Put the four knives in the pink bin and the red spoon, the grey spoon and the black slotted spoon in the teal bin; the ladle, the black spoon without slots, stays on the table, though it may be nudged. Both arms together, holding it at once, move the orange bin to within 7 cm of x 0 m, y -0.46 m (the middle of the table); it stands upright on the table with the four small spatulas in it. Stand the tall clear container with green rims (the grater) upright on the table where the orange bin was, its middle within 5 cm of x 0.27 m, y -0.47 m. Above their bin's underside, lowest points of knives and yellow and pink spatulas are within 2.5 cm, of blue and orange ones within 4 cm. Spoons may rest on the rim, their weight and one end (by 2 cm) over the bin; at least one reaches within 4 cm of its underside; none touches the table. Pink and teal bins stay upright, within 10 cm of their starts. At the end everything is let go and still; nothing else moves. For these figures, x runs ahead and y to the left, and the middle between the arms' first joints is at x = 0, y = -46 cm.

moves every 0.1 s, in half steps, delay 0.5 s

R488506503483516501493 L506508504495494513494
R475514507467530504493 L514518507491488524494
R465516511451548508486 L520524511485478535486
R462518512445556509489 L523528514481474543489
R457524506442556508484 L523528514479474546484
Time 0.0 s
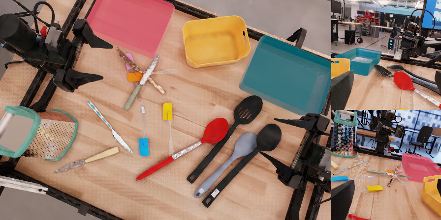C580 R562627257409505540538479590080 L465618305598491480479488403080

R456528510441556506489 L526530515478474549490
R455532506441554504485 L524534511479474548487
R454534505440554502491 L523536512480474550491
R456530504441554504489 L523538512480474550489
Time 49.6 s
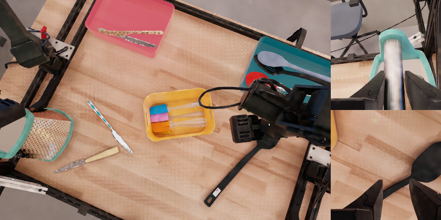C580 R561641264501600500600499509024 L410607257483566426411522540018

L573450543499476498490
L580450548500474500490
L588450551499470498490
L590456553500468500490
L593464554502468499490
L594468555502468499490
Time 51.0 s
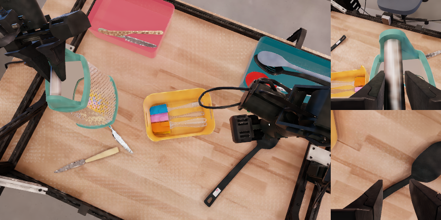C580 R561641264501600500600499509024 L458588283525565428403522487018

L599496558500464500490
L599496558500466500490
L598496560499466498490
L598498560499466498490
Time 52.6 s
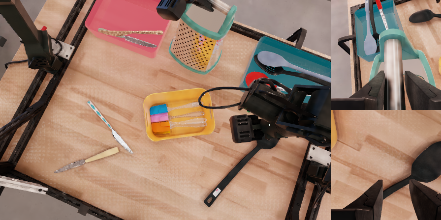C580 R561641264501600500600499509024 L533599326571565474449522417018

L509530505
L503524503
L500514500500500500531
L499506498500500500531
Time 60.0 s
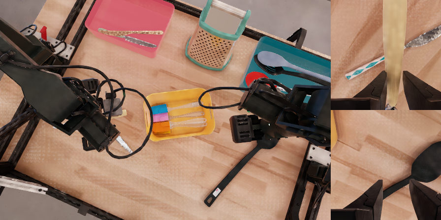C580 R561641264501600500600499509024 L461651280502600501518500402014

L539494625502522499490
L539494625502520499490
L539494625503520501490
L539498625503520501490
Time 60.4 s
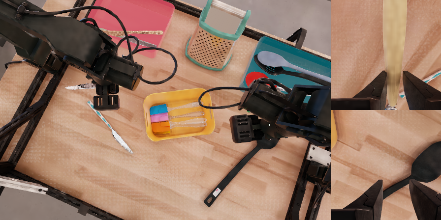C580 R561641264501600500600499509024 L470651304501600500504500400014

L539502625503522501490
L539526620502520499490
L538546614502520499490
L529574588501516502490
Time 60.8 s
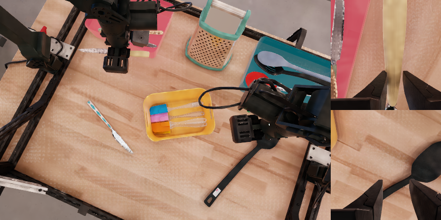C580 R561641264501600500600499509024 L477650328501600499491499400014

L525590568500514500490
L515580539500508500490
L510558522
L505530507502500499514
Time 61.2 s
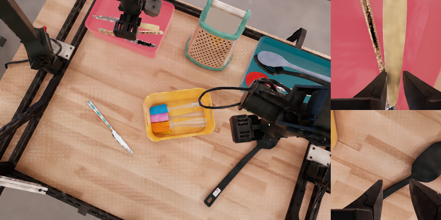C580 R561641264501600500600499509024 L485655351500600498477498403014

L501512502500500500514
L500502500500500500512
hold
hold
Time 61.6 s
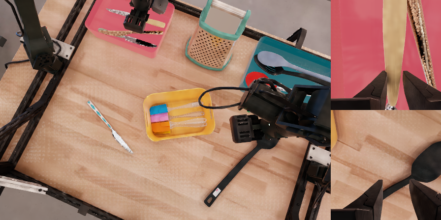C580 R561641264501600500600499509024 L488670360500600498470498404014

hold
hold
hold
L496462486500504500500
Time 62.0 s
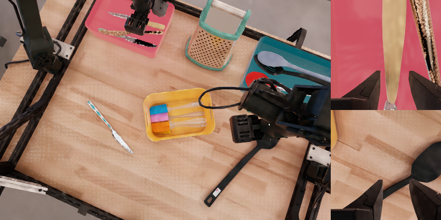C580 R561641264501600500600499509024 L488671360500600498471498404027

L490424472500506500500
L479406437500512500500
L470410411500516500500
L463444383499520498500
L456478369497522499500
L456500362498524501500
L457502364500524500500
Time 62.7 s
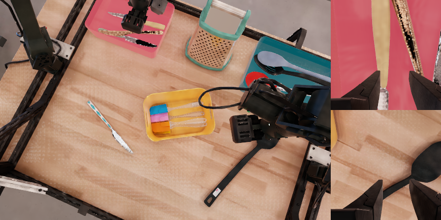C580 R561641264501600500600499509024 L486660354500600498467498406027

L456504362499522498500
L457504364497522499500
L457504364497524499500
L454504363498524501500
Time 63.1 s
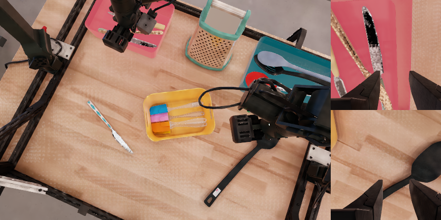C580 R561641264501600500600499509024 L478652329500600498452498412027

L454502363498524501500
L456502362497522499500
L463502383499518498500
L469502402500516500500
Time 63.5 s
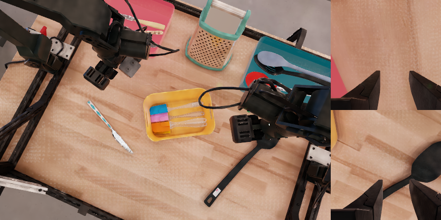C580 R561641264501600500600499509024 L469653301500600498438499421027

L482500449500508500500
L493500483
hold
hold
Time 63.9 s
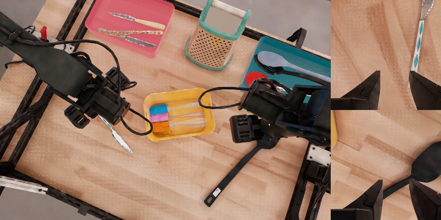C580 R561641264501600500600499509024 L460653275501600498427499431027

hold
L500536500
L500574500
L500588500
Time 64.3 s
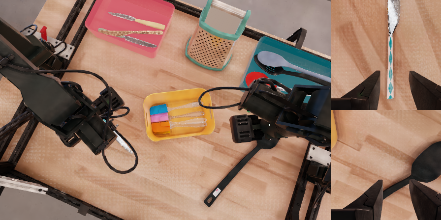C580 R561641264501600500600499509024 L458653268501600498425499434027

L501582497
L502558499
L500538500
L501518497500498500473
L500508500500498500473
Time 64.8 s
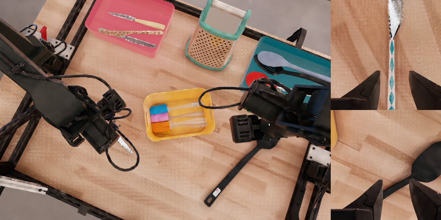C580 R561641264501600500600499509024 L457664268501600498425499434027

L500500500500500500485
L501500502500500500493
L500482500500500500493
L500462500500500500493
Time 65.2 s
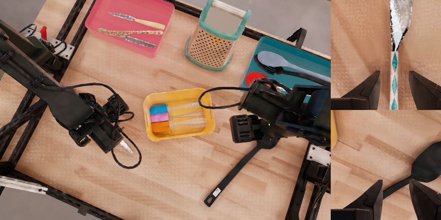C580 R561641264501600500600499509024 L457673268501600498425499434016

L501430508
L504408520
L507416525
L503436527
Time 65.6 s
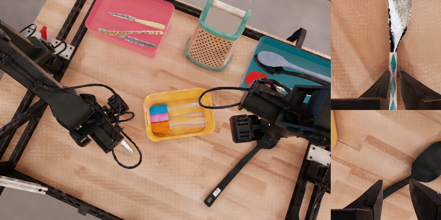C580 R561641264501600500600499509024 L458672268501600497425499434008

L503468516
L501488506
hold
hold
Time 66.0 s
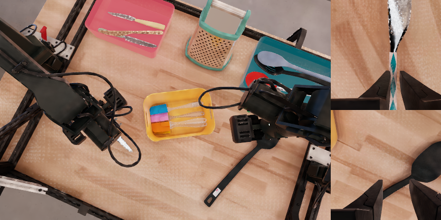C580 R561641264501600500600499509024 L458657271501600498425499434008

hold
hold
L505476526500492500493
L511452556500484500493
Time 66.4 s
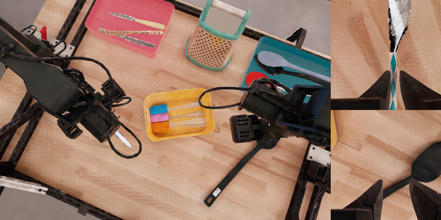C580 R561641264501600500600499509024 L459653273501600498425499434008

L518464597499472498493
L524488622498464496493
L525508638499460498493
L527512639499460498493
L525514638501462497493
L525512638500462496493
L525512638499460498493
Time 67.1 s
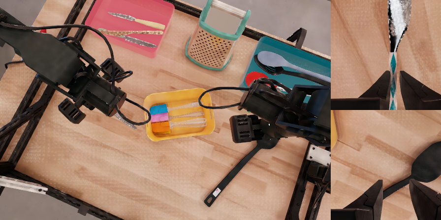C580 R561641264501600500600499509024 L463647291502600497438499421008

L526512637499460498493
L527518634498462496493
L525528633500462496493
L522560611499468498493
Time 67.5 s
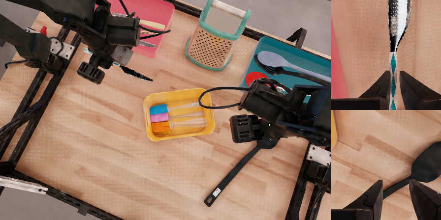C580 R561641264501600500600499509024 L468649319505600497462499408008

L518588588499474498493
L511584550499484498493
L505564526500492500493
L501534508500498500514
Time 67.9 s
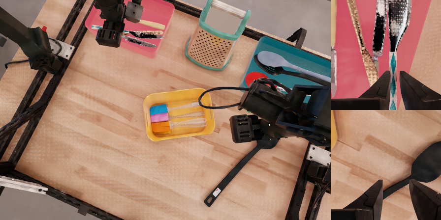C580 R561641264501600500600499509024 L474653347507600498488499401008

L501514502500500500513
L499502498500500500511
hold
hold
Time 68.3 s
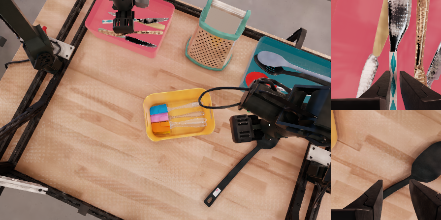C580 R561641264501600500600499509024 L476668360509600499501499400008

hold
hold
hold
L495460498
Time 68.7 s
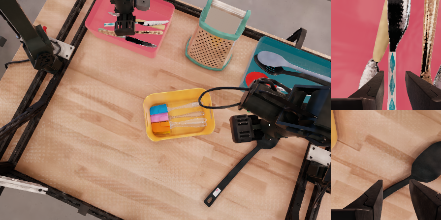C580 R561641264501600500600499509024 L476670360508600499501499400020

L492420497501500502500
L483384492500500504500
L474370485501500506500
L464388478501500506500
L456414473499500507500
L474456485
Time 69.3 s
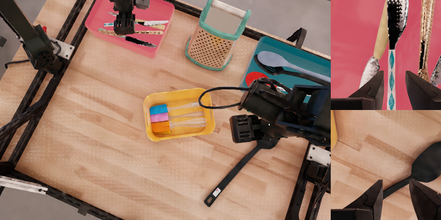C580 R561641264501600500600499509024 L476662360508600499501499400020

L491484495
hold
hold
hold
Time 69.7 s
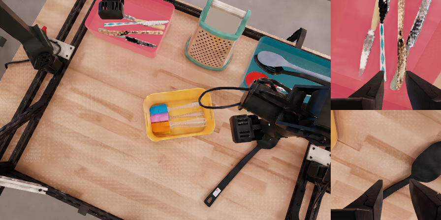C580 R561641264501600500600499509024 L470641356503600498501498400020

hold
hold
hold
hold
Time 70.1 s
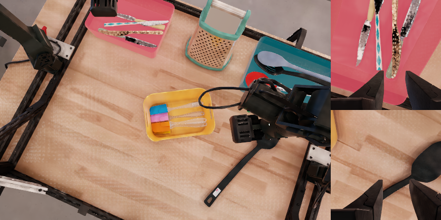C580 R561641264501600500600499509024 L468639355503600498501498400020

hold
hold
hold
hold
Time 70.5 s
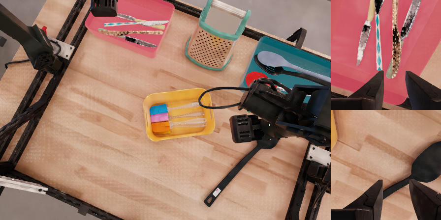C580 R561641264501600500600499509024 L468639355503600498501498400020

hold
hold
hold
hold
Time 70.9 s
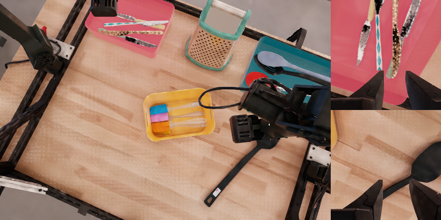C580 R561641264501600500600499509024 L468639355503600498501498400020

done
